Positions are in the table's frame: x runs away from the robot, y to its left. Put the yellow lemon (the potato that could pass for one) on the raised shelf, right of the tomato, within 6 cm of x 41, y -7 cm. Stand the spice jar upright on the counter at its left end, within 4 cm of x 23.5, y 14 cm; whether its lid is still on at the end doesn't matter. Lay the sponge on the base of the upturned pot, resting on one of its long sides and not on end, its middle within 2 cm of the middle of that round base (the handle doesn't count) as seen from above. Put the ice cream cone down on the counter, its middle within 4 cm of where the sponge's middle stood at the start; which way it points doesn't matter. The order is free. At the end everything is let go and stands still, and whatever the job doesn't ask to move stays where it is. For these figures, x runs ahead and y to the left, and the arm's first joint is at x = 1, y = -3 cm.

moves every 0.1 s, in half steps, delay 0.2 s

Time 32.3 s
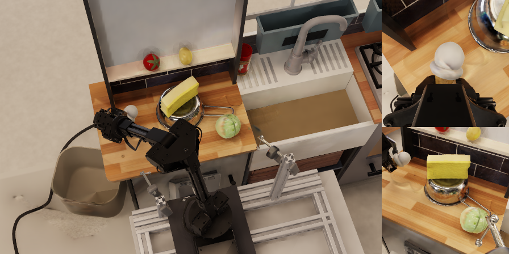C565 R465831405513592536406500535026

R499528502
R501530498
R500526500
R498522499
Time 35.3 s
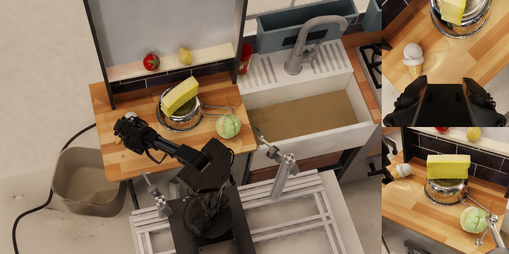C565 R479821393508594532416489553048

R556480513503522512500
R563484524503522515500
R562486525505522514500
R560490527505524514500
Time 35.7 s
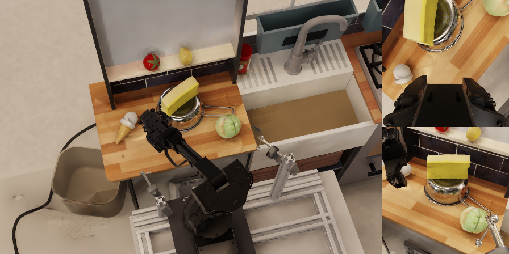C565 R492817395505595530426483565048

R562492531505524514500
R567492534503524512500
R568492530500524513500
R570494527500526513500
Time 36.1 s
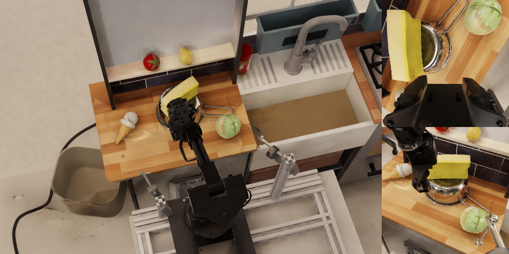C565 R504815400500595531439476575048

R566496526499524512500
R565498528499524512500
R568498530499524512500
R568498530499522512500
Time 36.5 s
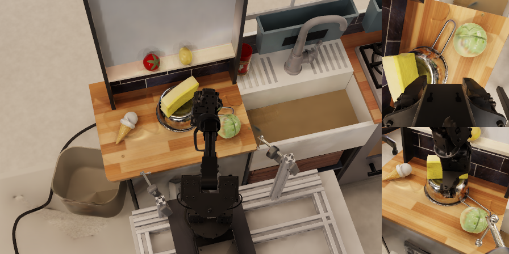C565 R517814405496595532454470584048

R563498534500522513500
R562498538500522513500
R562500541499522512500
R557502547499522512500
